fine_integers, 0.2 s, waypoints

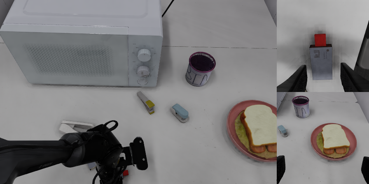R 109 -325 253, 85 -5 -52, -4 -100 3, 100. L 189 67 26, 1 1 -100, -98 -18 -1, 44. Camera 5 6 708, 56 -1 -83, 1 -100 2
10944,-32548,25275,26948,-282,15174,9980,18857,6671,2638,-24038,20097,-18,4448

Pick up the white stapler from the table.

10946,-32553,25279,26945,-282,15174,9980,20481,8208,4935,-23821,20351,-21,4665
